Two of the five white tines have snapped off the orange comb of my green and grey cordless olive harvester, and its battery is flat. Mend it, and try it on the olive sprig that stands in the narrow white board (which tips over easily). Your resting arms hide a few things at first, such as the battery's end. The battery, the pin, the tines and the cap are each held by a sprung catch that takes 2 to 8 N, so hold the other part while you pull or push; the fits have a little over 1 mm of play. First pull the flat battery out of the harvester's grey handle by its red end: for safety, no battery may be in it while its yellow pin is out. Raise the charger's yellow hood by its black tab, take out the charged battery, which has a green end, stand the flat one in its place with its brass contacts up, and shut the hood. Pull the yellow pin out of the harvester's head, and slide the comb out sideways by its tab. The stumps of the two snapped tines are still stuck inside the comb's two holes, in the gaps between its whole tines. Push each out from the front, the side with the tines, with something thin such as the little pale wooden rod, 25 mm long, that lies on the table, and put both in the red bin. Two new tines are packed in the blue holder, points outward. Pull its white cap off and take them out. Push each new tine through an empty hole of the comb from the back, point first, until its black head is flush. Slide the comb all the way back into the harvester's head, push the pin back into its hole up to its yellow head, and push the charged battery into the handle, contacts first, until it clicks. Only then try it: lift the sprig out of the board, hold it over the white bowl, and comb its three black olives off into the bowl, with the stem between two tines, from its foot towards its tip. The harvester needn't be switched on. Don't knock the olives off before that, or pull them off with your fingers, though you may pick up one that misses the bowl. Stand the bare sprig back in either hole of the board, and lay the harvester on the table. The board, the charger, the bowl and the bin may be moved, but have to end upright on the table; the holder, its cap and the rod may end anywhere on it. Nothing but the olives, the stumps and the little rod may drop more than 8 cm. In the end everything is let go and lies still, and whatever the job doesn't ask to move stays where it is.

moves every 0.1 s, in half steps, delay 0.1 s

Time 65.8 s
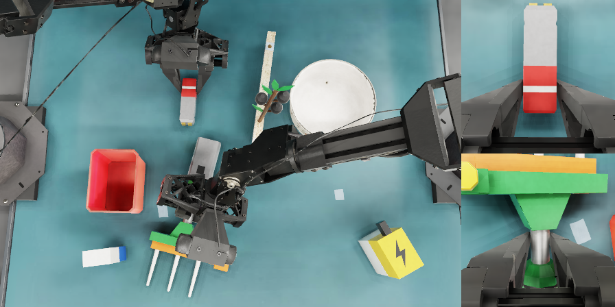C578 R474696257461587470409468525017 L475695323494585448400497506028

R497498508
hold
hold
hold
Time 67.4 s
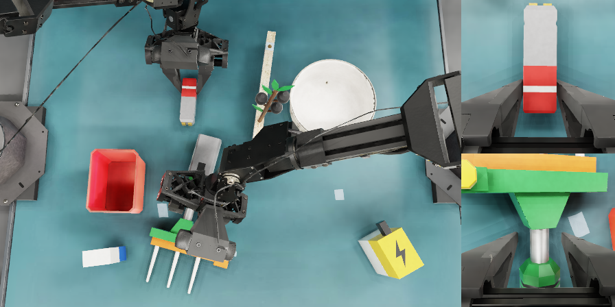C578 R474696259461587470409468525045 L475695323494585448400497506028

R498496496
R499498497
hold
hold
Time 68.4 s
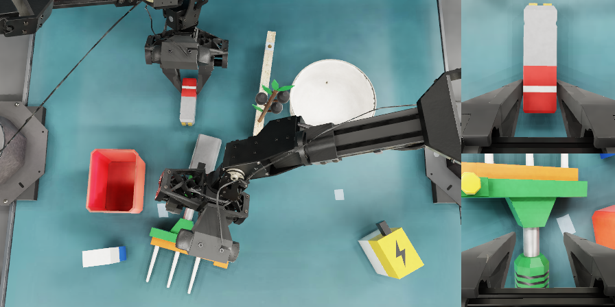C578 R476684257453580464412459524045 L475695323494585448400497506028

R552466494486506532500
R566474484495508528500
R577480475500508524500
R585488468508508520500
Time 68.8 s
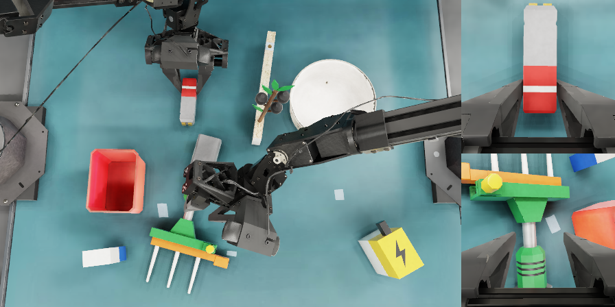C578 R483677257438569464422444527045 L475695323494585448400497506028

R590496467512508515500
R569506477508506506500
R570510482510506500500
R578510481517504500500
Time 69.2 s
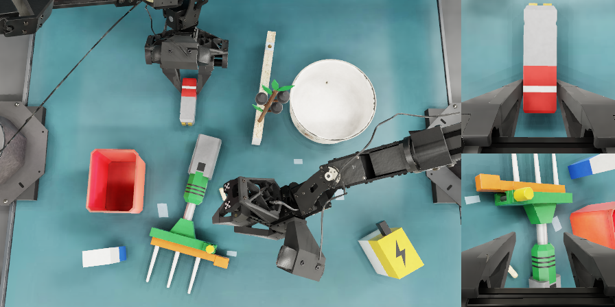C578 R494673253430565470429435526045 L475695323494585448400497506028

R563510482516502498500
R569512477518498495485
R572512483521498497485
R562514487518496491490
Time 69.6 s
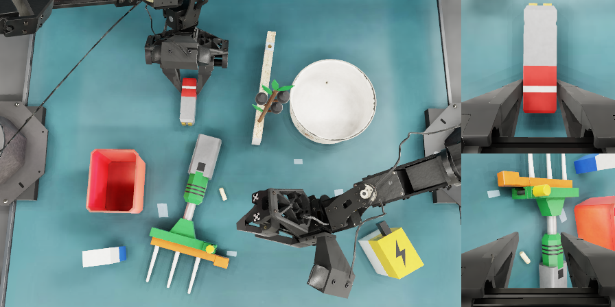C578 R505671250428566478431431520032 L475695323494585448400497506028

R541518489511496488500
R552516491510498482500
R574512487512500479500
R568514481508500481500
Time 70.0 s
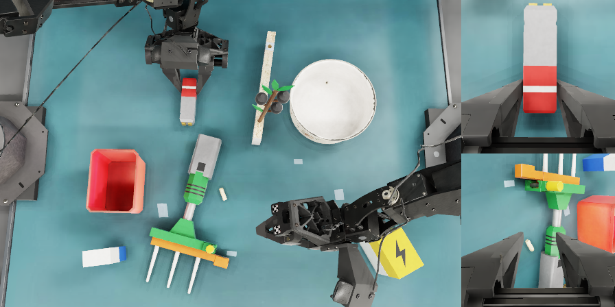C578 R512669249431570483428432511030 L475695323494585448400497506028

R574514480508492477500
R581514487513488473500
R568512488508490477500
R574512490506488473500
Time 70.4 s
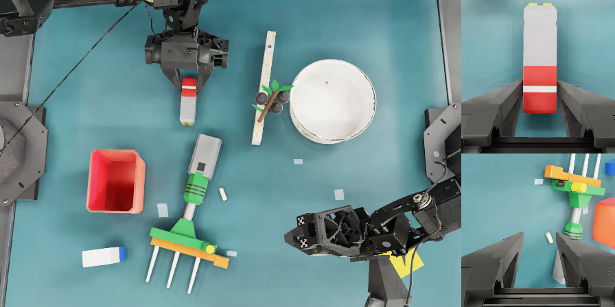C578 R523667245440578483421439504030 L475695323494585448400497506028

R583512496507482468500
R570512497505486472500
R572512500501482469500
R580510506500478464500
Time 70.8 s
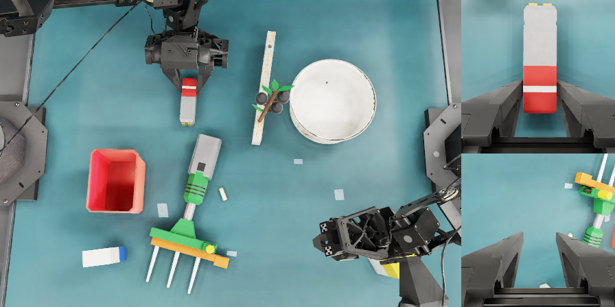C578 R535666244453586479413451494030 L475695323494585448400497506028

R579506515494474459500
R572506522490476457500
R558506525486478459500
R549506521482476462500
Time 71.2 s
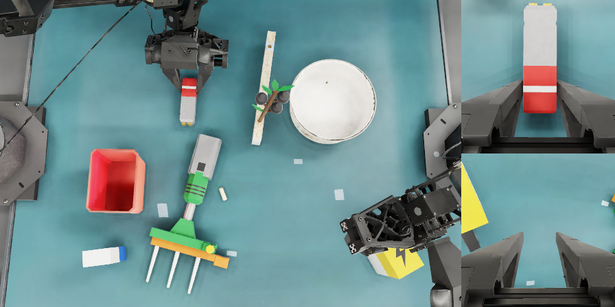C578 R548664247477592468407469479030 L475695323494585448400497506028

R537508517479476464500
R529510515477476463500
R522520510477476463500
R520522506476476464500
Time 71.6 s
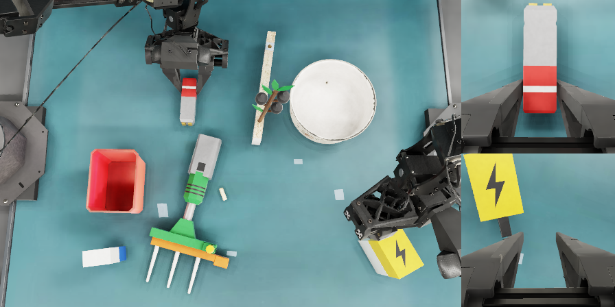C578 R554663250499589454407482467030 L475695323494585448400497506028

R519528503474480463500
R519528501476482467500
R516524498480486472500
R514522497484490477500
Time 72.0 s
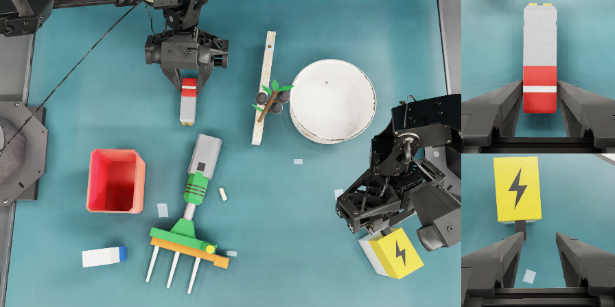C578 R557666251519581444410491458030 L475695323494585448400497506028

R517522497486492478500
R517522497485492480500
R518524498486492478500
R516522498489494481500
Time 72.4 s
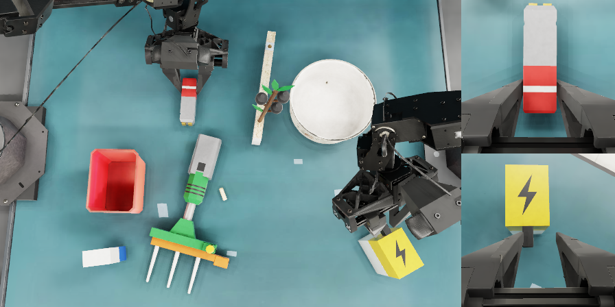C578 R559668250528574439412495454030 L475695323494585448400497506028

R513516499493496486500
R508512498497498491500
R506512499498498492500
R506512499498498492500
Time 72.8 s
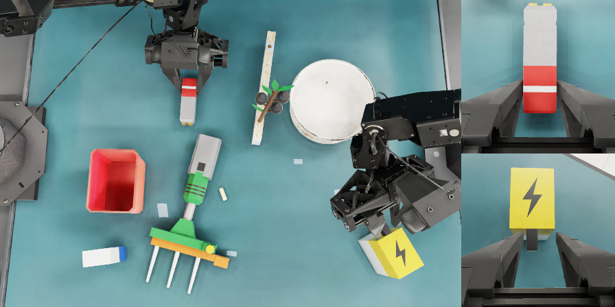C578 R559668250531572438412497453030 L475695323494585448400497506028

R507512500497498493500
R506508499
R504506501
R503504499
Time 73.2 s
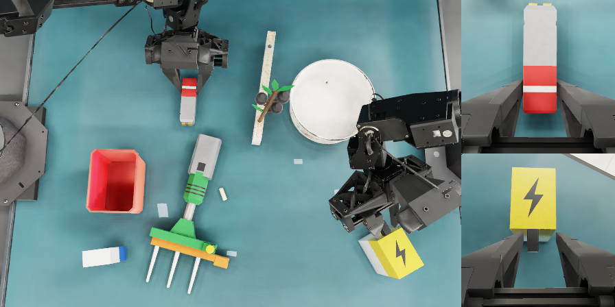C578 R560669250533571437412498452030 L475695323494585448400497506028

R504504501
hold
hold
hold
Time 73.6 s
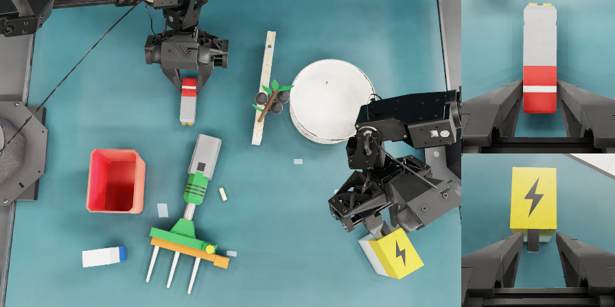C578 R560670250533570437412498452030 L475695323494585448400497506028

hold
R507502504501502498500
R509502508
R507518507
R504532505
R501532503
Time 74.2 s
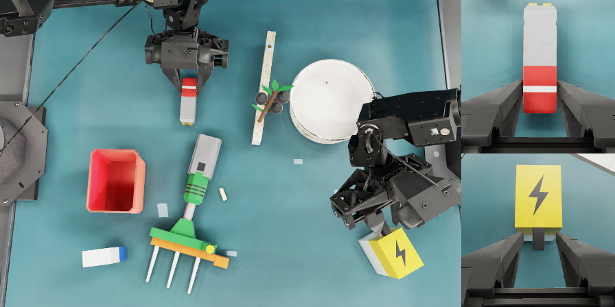C578 R561672251533570437412499452030 L475695323494585448400497506028

R499524502
R500514500
R502510501
R500504500500500500495
